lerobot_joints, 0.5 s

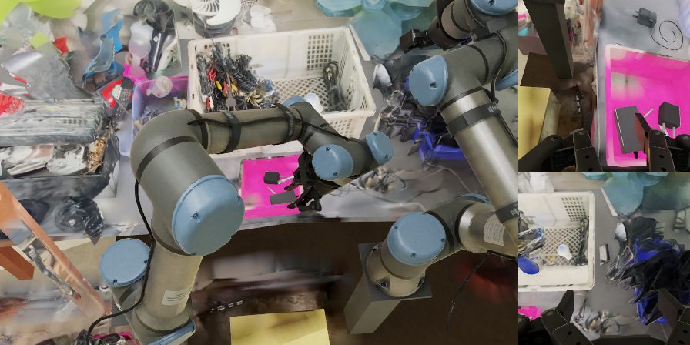R joints -71 -53 -111 -77 81 15, 375 -385 444, 50 0 -87, 1 -100 0, 88. L joints -150 -109 -101 -90 111 -160, 188 -69 118, 8 59 -80, 99 2 12, 46. Camera -403 75 1211, 53 -5 -85, -9 -100 0
{"right_j1.pos": -71.2, "right_j2.pos": -53.4, "right_j3.pos": -111.0, "right_j4.pos": -76.8, "right_j5.pos": 81.1, "right_j6.pos": 15.0, "right_grip.pos": 100, "left_j1.pos": -150.1, "left_j2.pos": -109.4, "left_j3.pos": -101.2, "left_j4.pos": -90.2, "left_j5.pos": 111.4, "left_j6.pos": -160.4, "left_grip.pos": 52}

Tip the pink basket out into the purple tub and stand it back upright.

{"right_j1.pos": -71.2, "right_j2.pos": -53.4, "right_j3.pos": -111.0, "right_j4.pos": -76.8, "right_j5.pos": 81.1, "right_j6.pos": 15.0, "right_grip.pos": 100, "left_j1.pos": -149.7, "left_j2.pos": -110.2, "left_j3.pos": -105.1, "left_j4.pos": -85.4, "left_j5.pos": 111.7, "left_j6.pos": -159.9, "left_grip.pos": 52}
